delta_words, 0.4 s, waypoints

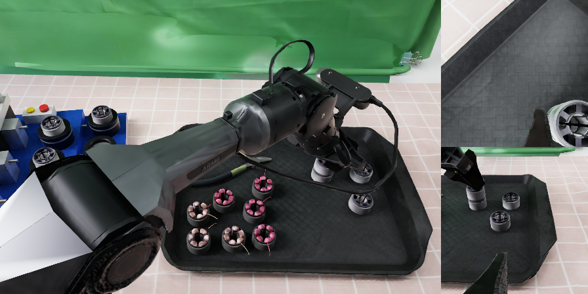R 322 383 158, -2 31 95, 100 0 2, 100. L 187 446 411, 41 81 41, 69 1 -73, 46. Camera 521, 2 73 68, 100 -2 0

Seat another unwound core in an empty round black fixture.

R tipaway 0 L right 5 down 18 near 1 tipright 1 open 2
